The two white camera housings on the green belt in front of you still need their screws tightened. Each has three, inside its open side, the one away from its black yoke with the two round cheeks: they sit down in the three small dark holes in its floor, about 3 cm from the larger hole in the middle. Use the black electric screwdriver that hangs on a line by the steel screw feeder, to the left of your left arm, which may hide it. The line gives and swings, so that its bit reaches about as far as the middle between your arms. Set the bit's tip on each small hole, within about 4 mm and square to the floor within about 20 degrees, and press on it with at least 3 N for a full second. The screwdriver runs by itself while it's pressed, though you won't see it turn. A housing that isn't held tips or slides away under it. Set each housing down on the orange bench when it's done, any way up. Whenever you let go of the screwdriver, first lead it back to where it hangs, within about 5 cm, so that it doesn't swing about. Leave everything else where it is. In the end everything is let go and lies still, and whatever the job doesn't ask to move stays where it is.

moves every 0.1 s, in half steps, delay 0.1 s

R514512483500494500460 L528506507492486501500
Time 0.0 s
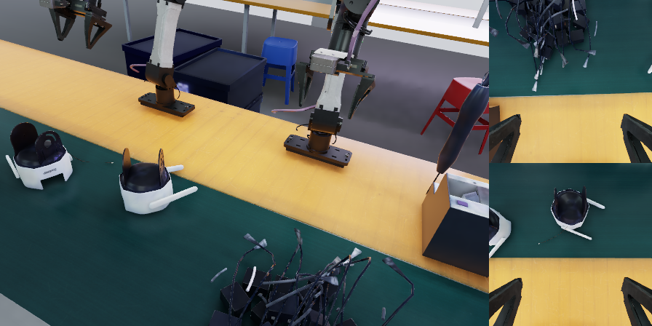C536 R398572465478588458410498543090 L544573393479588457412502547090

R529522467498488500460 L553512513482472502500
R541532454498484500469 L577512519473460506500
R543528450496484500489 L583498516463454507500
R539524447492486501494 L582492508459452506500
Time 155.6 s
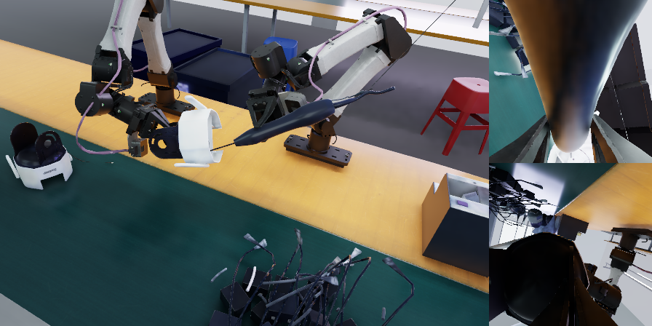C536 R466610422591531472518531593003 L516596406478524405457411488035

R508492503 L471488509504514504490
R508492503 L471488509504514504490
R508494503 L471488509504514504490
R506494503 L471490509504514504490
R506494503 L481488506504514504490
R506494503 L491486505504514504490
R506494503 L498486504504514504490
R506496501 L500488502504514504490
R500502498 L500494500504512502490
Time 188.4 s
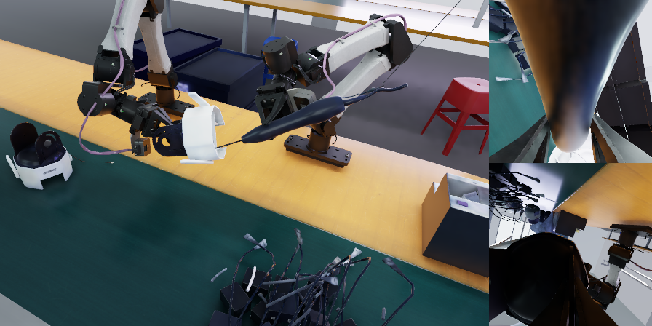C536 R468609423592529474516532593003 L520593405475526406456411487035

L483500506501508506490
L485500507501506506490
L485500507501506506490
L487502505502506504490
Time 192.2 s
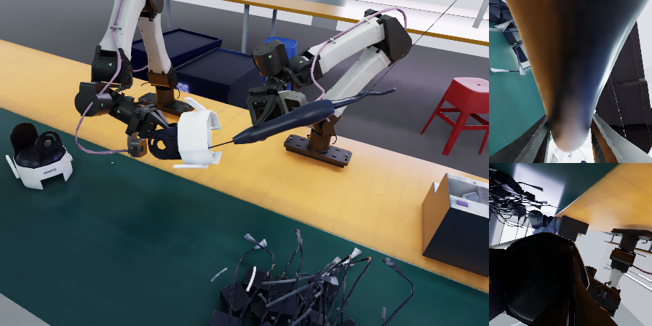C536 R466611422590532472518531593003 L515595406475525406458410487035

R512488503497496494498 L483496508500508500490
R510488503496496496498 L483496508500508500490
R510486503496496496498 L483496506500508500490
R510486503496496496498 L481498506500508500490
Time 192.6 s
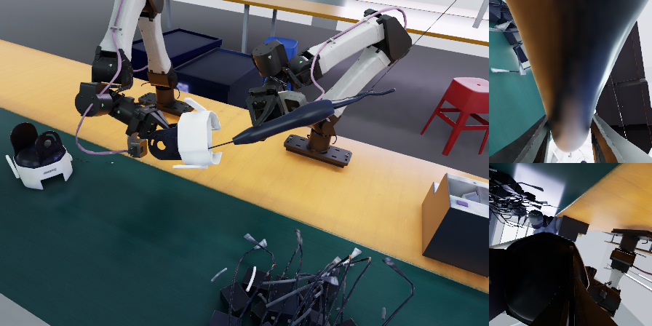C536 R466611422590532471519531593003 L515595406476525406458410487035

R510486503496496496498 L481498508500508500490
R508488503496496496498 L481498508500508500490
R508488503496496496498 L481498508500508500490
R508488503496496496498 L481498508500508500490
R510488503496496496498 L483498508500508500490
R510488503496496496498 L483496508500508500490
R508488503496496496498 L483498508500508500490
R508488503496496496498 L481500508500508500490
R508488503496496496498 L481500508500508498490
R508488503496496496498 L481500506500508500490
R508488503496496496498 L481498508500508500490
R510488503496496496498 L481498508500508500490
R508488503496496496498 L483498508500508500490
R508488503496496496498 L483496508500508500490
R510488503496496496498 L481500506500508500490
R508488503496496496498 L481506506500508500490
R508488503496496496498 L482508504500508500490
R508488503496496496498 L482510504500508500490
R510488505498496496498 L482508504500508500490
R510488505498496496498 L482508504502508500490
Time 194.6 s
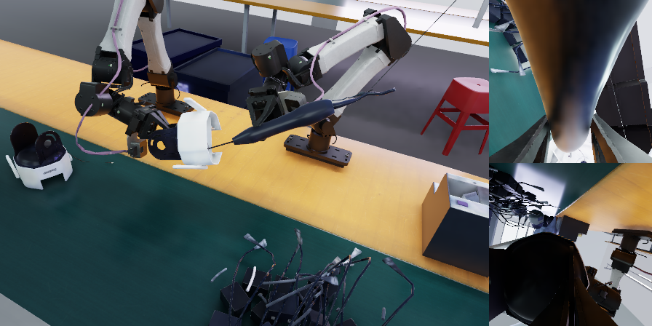C536 R466611422590532471519531593003 L515595406476524406458410487035

R510488505498494496498 L483508506502510500490
R510488505498494496498 L483508506502510500490
R510488505498494496498 L483510506502510500490
R510488505498494496498 L481512506502510500490
R510488505498494496498 L481512506502510500490
R510488505498494496498 L481510506502510500490
R510488505498494496498 L483510506502510500490
R510488505498494496498 L483508506502510500490
R510488505498494496498 L483510506502510500490
R510488505498494496498 L481510506502510500490
R510488505498494496498 L481512506502510500490
R510488505498494496498 L481510506502510500490
R510488505498494496498 L483510506502510500490
R510488505498494496498 L483510506502510500490
R510488505498494496498 L483510506502510500490
R510488505498494496498 L481510506502510500490
R510488505498494496498 L481510506502510500490
R510488505498494496498 L481510506502510500490
R510488505498494496498 L483510506502510500490
R510488505498494496498 L512500503502510500490
R510488505498494496498 L540490502502510500490
R508488505498496496498 L564486500502510498490
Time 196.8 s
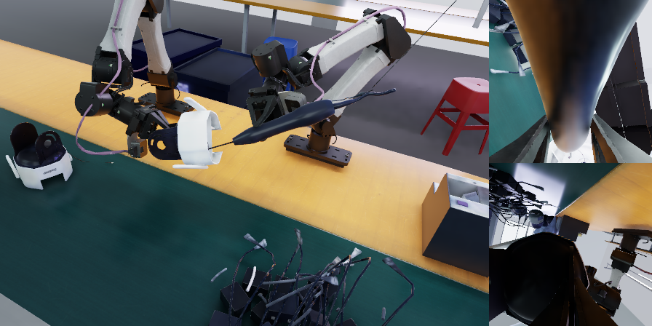C536 R467610422591531472518531593003 L516595406475524406459410487035

R500494500 L552492501501506494490
R485504493501506506498 L558500499501502488490
R475510488501510510498 L573508495502498482490
R479510488501508510498 L591506494504498480490
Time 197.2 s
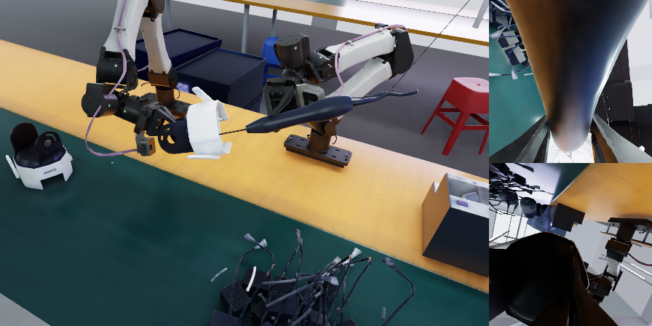C536 R471608424594525477515531594003 L523589406469522407466407490035

R481512490501508510498 L573508497502498482490
R483512490501508510498 L568508498504498482490
R488512495501506508498 L569506496506500482490
R494508497502504504498 L583496498505502484490
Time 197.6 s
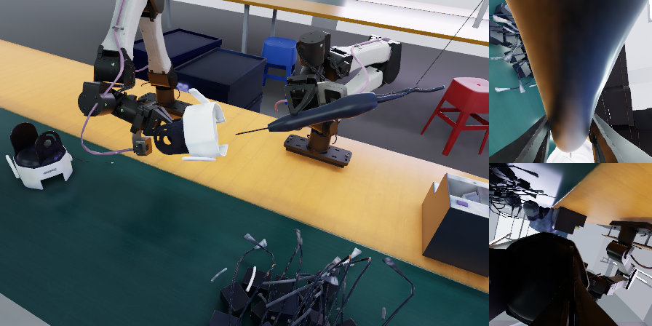C536 R469608423593528475516532593003 L535587405470521407465407490035

R500504500 L562492500503502486490
R503502514497496514498 L525498508503506488490
R505502529489490527498 L493508511505512490490
R508500541484486539498 L493516509507508491490
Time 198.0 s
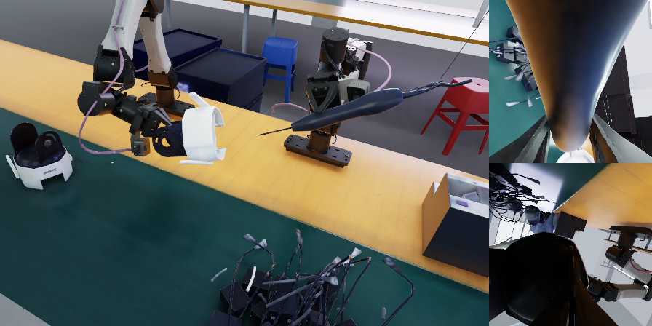C536 R468610423591532474515533593003 L545584403473521406464407489035

R508496547482482544498 L501520508507504491490
R511500549481480548498 L505520507507500491490
R513506551483480549498 L506520505507500491490
R511510551485480551498 L508518503507498493490
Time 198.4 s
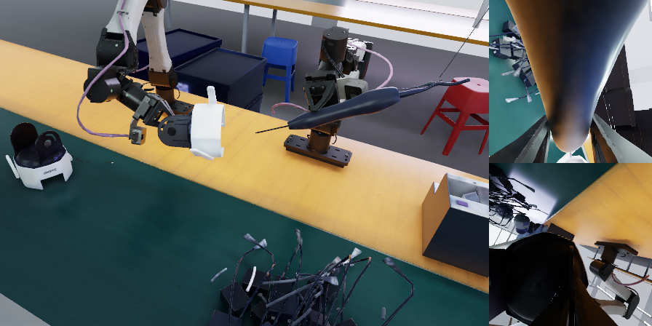C536 R468608429584548476501543590003 L544584404470522407462408490035

R507514553485480551498 L506514501505498494490
R505518555487482551498 L504508500
R505522555489482551498 L502504498
R503528557491482551498
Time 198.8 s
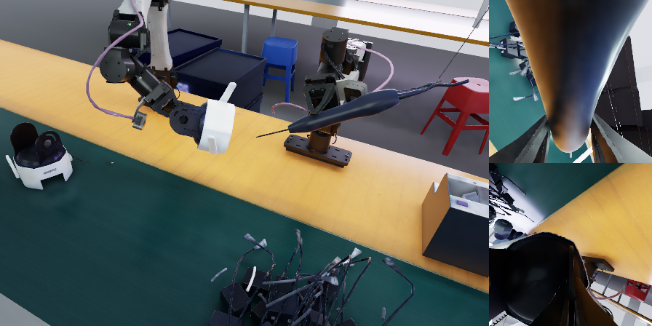C536 R470606435573565476481551584003 L544586404471525408460409488035

R501530556491484551498
R499530554491484551498
R497528554489486553498
R495526550489486553498
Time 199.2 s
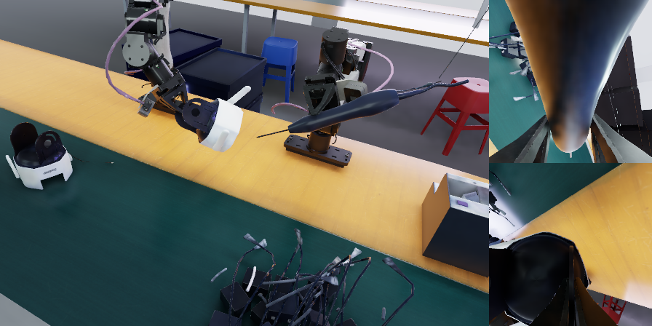C536 R471606443558578477461551577003 L544586404471525408460409488035

R492526547487488555498
R488526545487488555498
R486526543487490557498
R484524541487490557498
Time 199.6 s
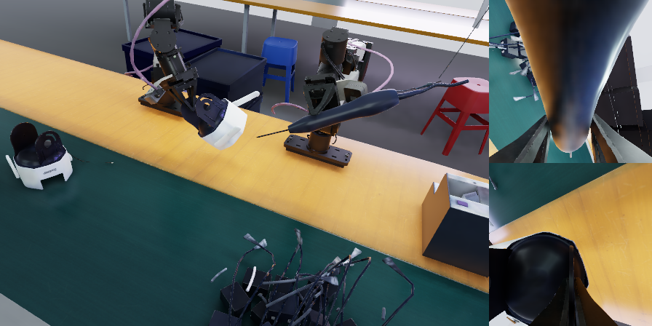C536 R473606451541587474443547567003 L544586404471525408460409488035

R482522539485490557498
R481522536484492559498
R479520536482494559498
R477518534482494559498
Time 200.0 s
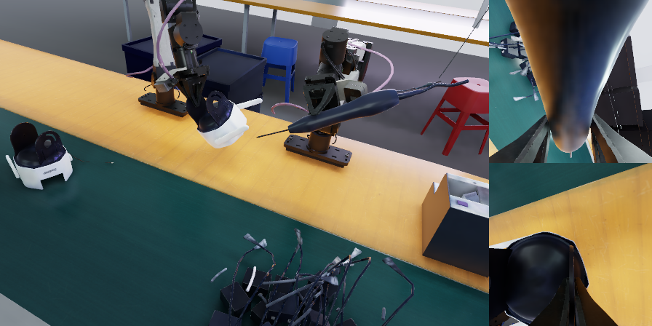C536 R475606458523592469426537556003 L544586404471525408460409488035

R475516532480496558498
R471514529478498560498
R471512529476500560498
R469508529474500560498
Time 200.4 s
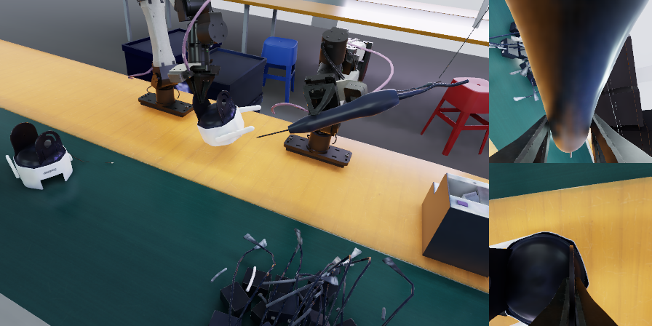C536 R477607465505593463413522545003 L544586404471525408459409488035

R465506527472500560498
R462522515475504552498
R461538504478508544498
R462546494481510536498
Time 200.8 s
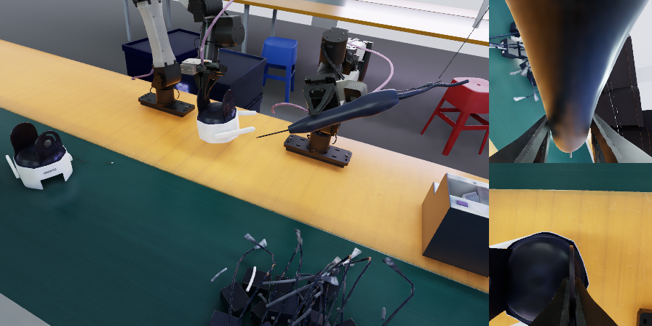C536 R478607471492589456407510537003 L544586404471525408459409488035

R469532489483510529498
R477524484482508520498
R482520480483508514498
R482524482485506515498
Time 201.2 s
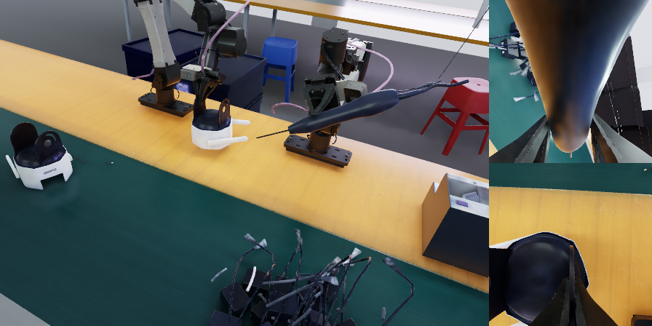C536 R475613473483587455407502538003 L544586404471525408459409488035

R481524484487506515498
R483524484487506515498
R483524484486506517498
R481524486486506517498
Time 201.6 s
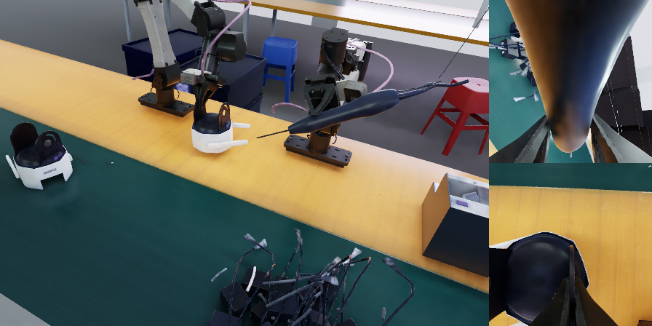C536 R475616473483587454408503538003 L544586404471525408459409488035

R479518486486506517498
R479512486486506517498
R481508486486506517498
R481506486486506517498
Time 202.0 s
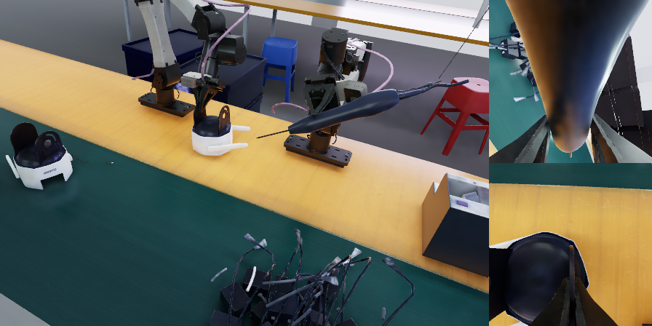C536 R475618472483587454408502538003 L544586404471525408459409488035

R479506488488506517498
R479506488488506517498
R479504490489504515498
R483500490489504513498
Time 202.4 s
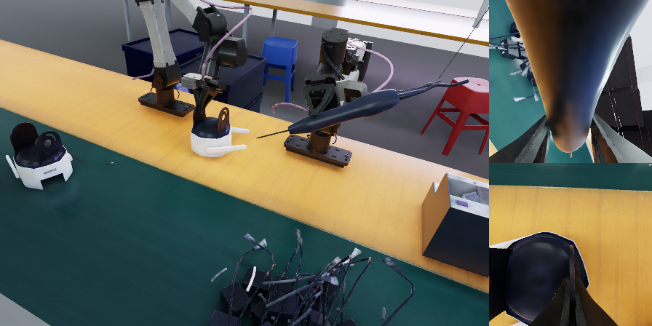C536 R475619472480586453408501539003 L544586404471525408459409488035

R487496491491502509498
R491496493495502506498
R494496495
R496498498
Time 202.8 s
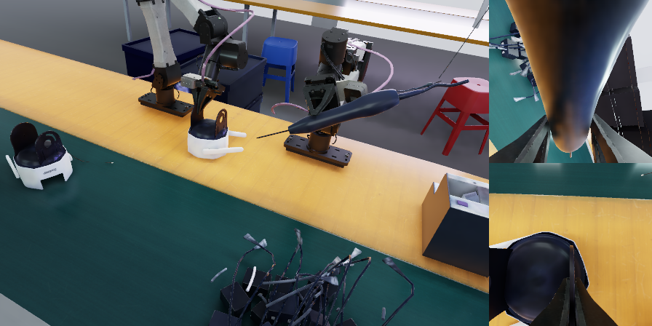C536 R473619471477583450408499540003 L544586404471525408459409488035

hold
hold
R498500502500500500538
R500500502500500500538
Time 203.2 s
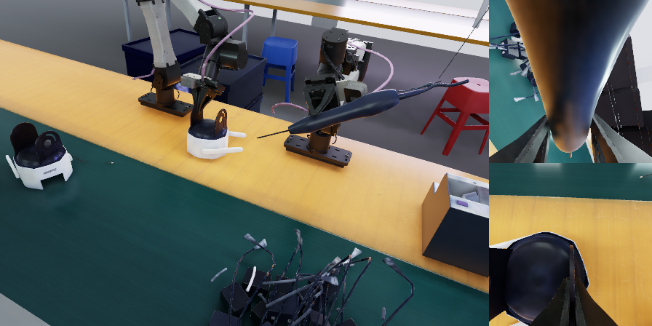C536 R473618471476583449408499540009 L544586404471525408459409488035

R500500502502500500525
R500502504
R502502504
R501502506
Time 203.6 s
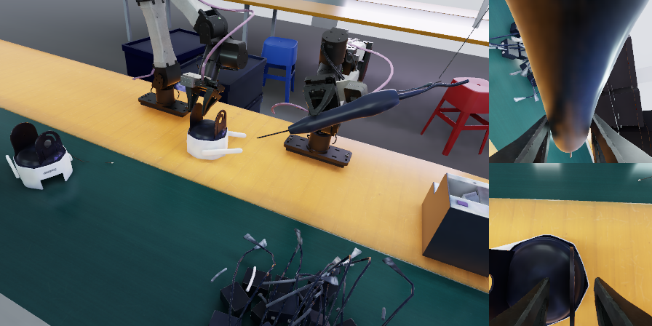C536 R473618470476582448409499541040 L544586404471525408459409488035

R502502504
R502502504
R502502504
R502502504
R502502504
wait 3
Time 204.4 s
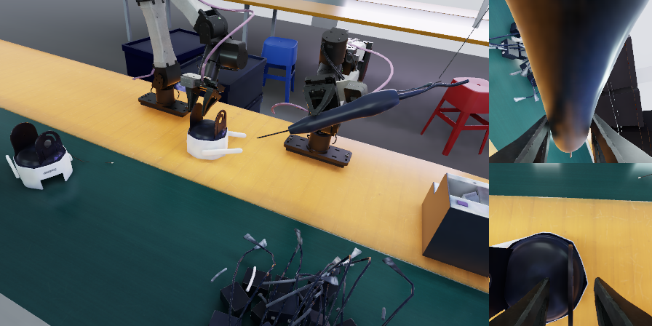C536 R473619471476583449409498540040 L544586404471525408459409488035

hold
hold
R510460519
R521422538
R495406532
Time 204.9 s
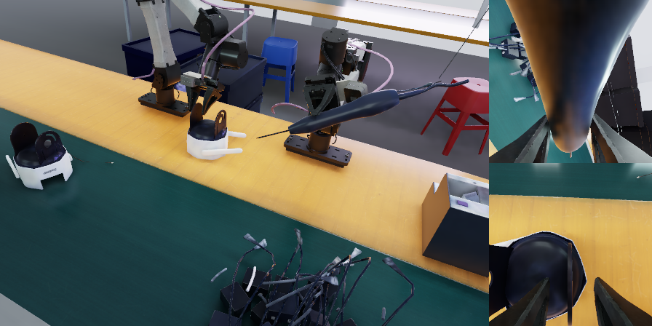C536 R474616472477583449408498540040 L544586404471525408459409488035

R452416518
R408454495501506506500
R399480481503502508500
R408498469503496508500
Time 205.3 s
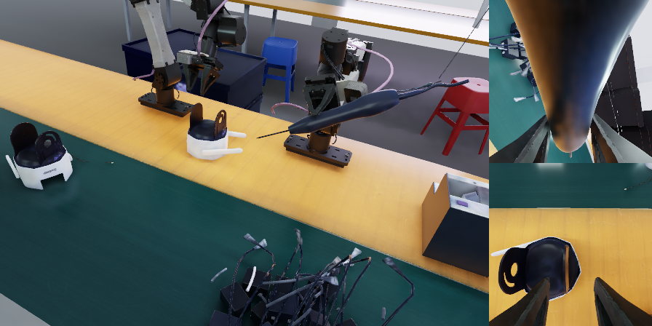C536 R470603473479583448410504543040 L544586404471525408459409488035

R417512466507490511500
R427512461505488509500
R434510456504486504500
R438508454500484502500
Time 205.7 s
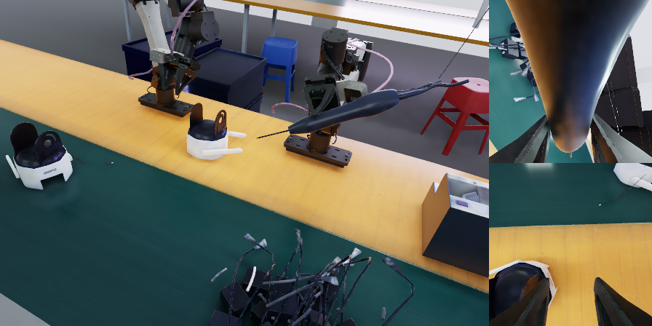C536 R453602468474583451412499547040 L544586404471525408459409488035

R438506450500484502500
R441504448498482502500
R441504446498482502500
R441506444498482500500
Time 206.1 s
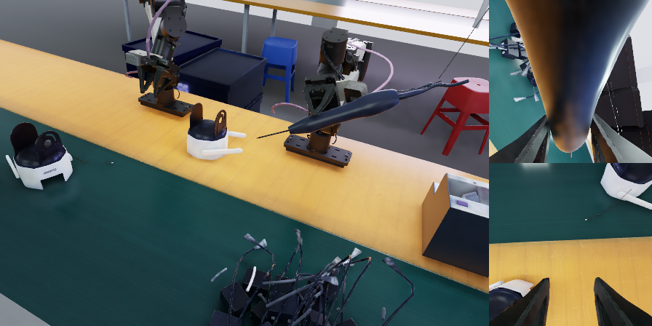C536 R440602462473584453412498548040 L544586404471525408459409488035

R441504442496482500500
R441504440496482500500
R442500436494482499500
R440494432492482499500
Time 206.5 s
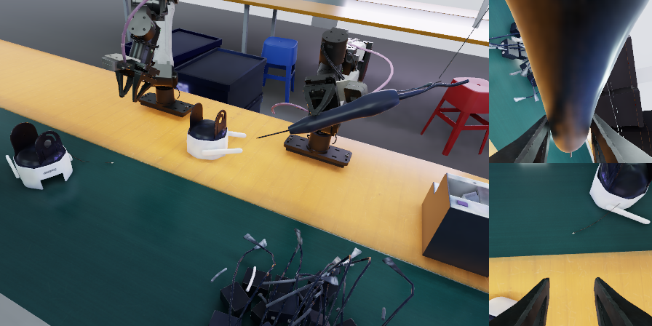C536 R428604457474586456412497548040 L544586404471525408459409488035

R438484428488484501500
R435478424486484501500
R433478425486486503500
R429480425486486503500
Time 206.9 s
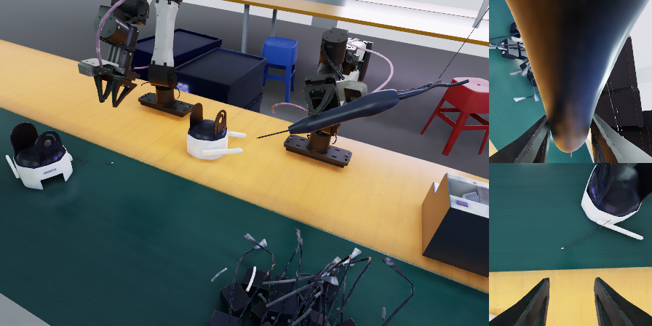C536 R418605451475587457411498546040 L544586404471525408459409488035

R428482429486486503500
R432482431486488503500
R451480443486488503500
R461482448487490505500
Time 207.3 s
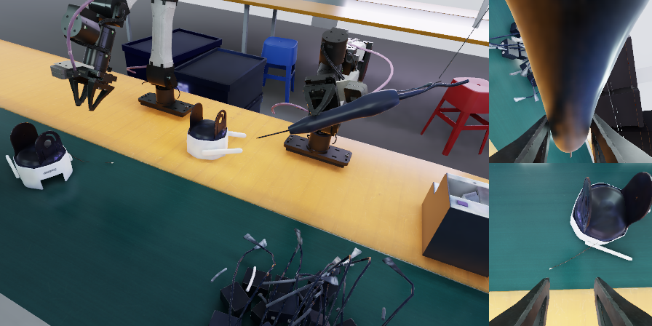C536 R404605443476587456411499546040 L544586404471525408459409488035

R464482454488490503500
R462484456490492503500
R464486460490494503500
R471488463490494503500
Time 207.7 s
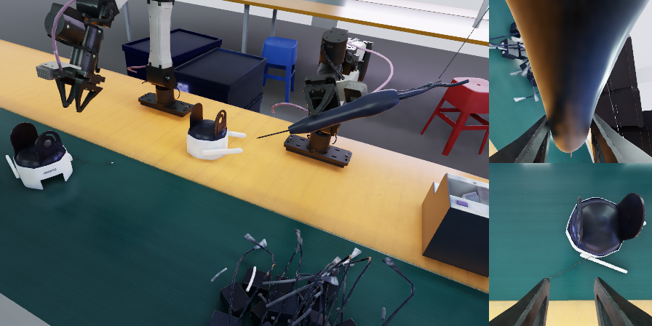C536 R399604439477586455410499544040 L544586404471525408460409488035

R475488466490494503500
R477488468490494503500
R477488468490494503500
R477488468490496503500
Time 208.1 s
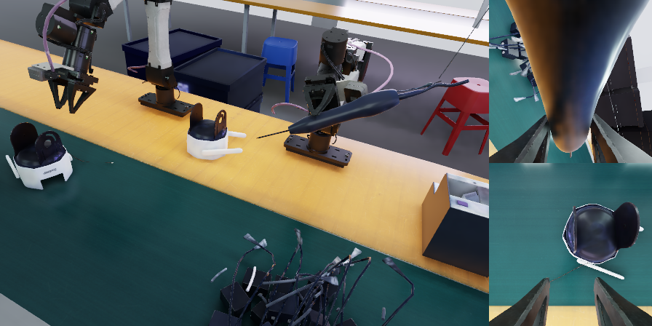C536 R396604437478586455410500543040 L544586404471525408460409488035

R477488470490496503500
R483488472490496503500
R486490477490496503500
R490490477490496503500
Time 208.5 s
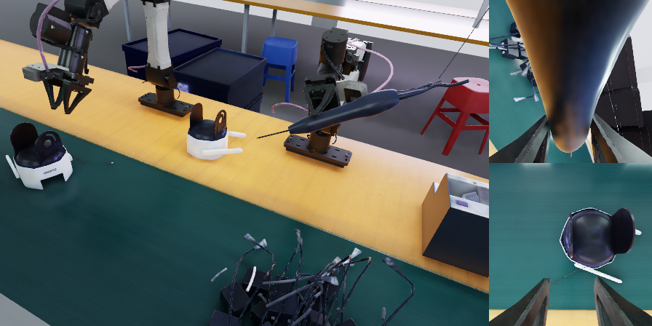C536 R394604436478586455410500543040 L544586404471525408460409488035

R490490477490496503500
R490490477490496503500
R490490477490496503500
R492490481492496503500
R495492487494498503500
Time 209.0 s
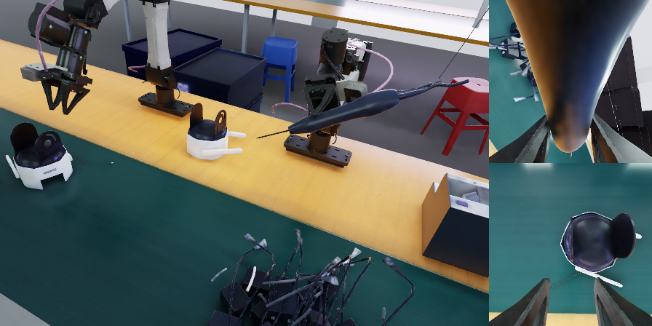C536 R393604434478585452409500542040 L544586404471525408460409488035

R497494492
R498498496
hold
hold
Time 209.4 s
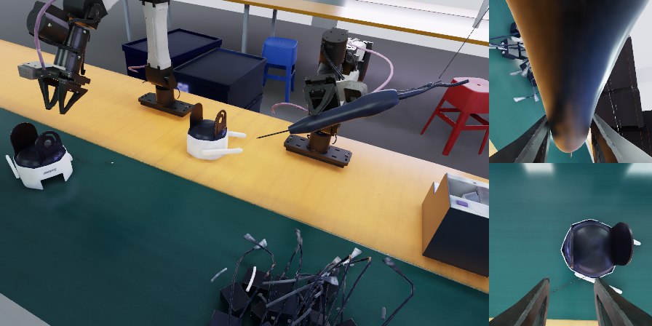C536 R392603433477584450409500542040 L544586404471525408460409488035

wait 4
R495526487
R488550473
R485560466
R485562468
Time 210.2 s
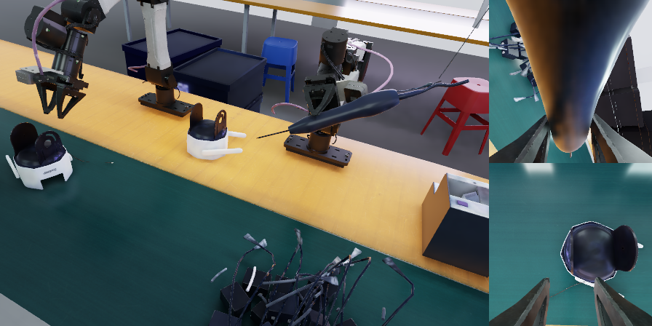C536 R391606430477584450409500542040 L544586404471525408460409488035

R488552475
R492546479
R495536487
R497536492
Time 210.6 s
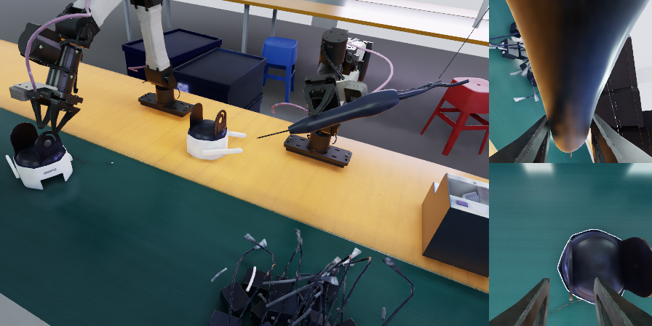C536 R388613425477583450409500542040 L544586404471525408460409488035

R498534496
R500534496
R500536498
R502536500
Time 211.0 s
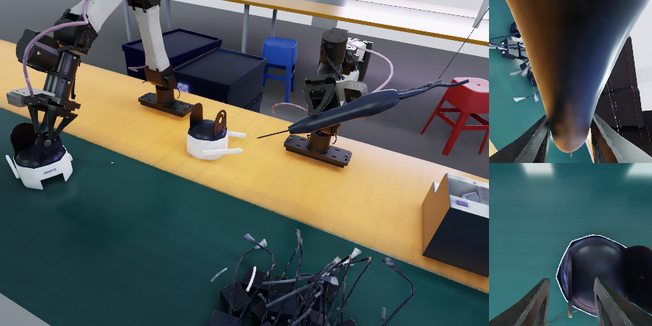C536 R387615423477583449409500542040 L544586404471525408460409488035

R502534500
R502534500
R502530504
R503526506
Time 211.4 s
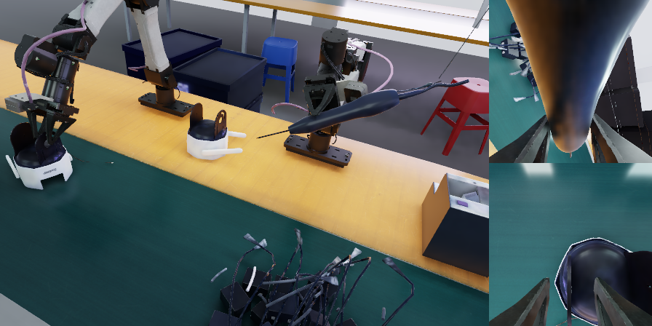C536 R386618421477583449409500542040 L544586404471525408460409488035

R505520509
R507518509
R507520511
R507520511
